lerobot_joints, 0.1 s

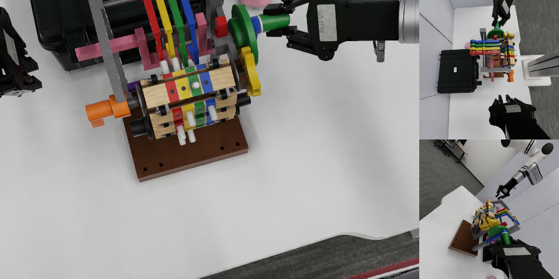R joints 18 90 -111 -68 -53 -48 31, 423 -100 259, 44 82 -37, 65 0 76, 20. L joints -67 -89 91 55 -59 -106 65, 420 182 284, 2 -17 -99, -100 0 -2, 18. Camera 110 69 822, 32 -9 -94, -27 -96 0
{"right_j1.pos": 17.8, "right_j2.pos": 89.5, "right_j3.pos": -111.1, "right_j4.pos": -68.2, "right_j5.pos": -52.9, "right_j6.pos": -47.6, "right_j7.pos": 31.3, "right_grip.pos": 33, "left_j1.pos": -67.1, "left_j2.pos": -88.7, "left_j3.pos": 91.4, "left_j4.pos": 55.5, "left_j5.pos": -58.6, "left_j6.pos": -105.9, "left_j7.pos": 65.4, "left_grip.pos": 29}

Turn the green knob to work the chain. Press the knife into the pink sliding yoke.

{"right_j1.pos": 19.5, "right_j2.pos": 90.4, "right_j3.pos": -110.6, "right_j4.pos": -65.4, "right_j5.pos": -52.4, "right_j6.pos": -48.2, "right_j7.pos": 30.2, "right_grip.pos": 12, "left_j1.pos": -67.1, "left_j2.pos": -88.7, "left_j3.pos": 91.4, "left_j4.pos": 55.5, "left_j5.pos": -58.6, "left_j6.pos": -105.9, "left_j7.pos": 65.4, "left_grip.pos": 27}
